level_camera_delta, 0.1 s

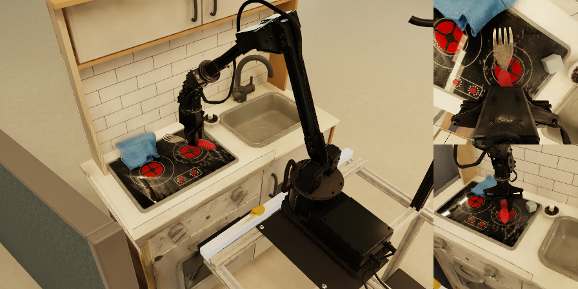R -54 610 722, -2 100 1, 38 0 93, 21. Camera 660, 0 66 75, 100 0 0

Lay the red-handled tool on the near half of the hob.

R520507479499486499489
